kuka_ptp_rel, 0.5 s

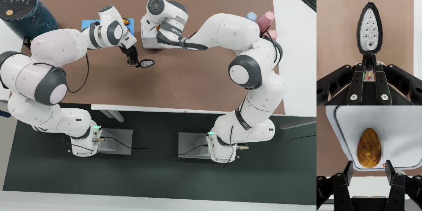R joints -2 25 45 -103 -50 132 -107, 597 -10 149, 45 -4 -89, 7 100 -1, 57. L joints -2 0 -30 -134 -33 120 81, 360 106 81, -34 -35 -87, -93 3 36, 15. Camera -142 -28 1145, 24 1 -97, 4 -100 0

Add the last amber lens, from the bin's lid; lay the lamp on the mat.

R: PTP_REL {A1 1.00, A2 0.03, A3 -0.93, A4 0.45, A5 0.63, A6 -0.41, A7 -0.40}
R: GRIP(57.2)
L: GRIP(0.0)
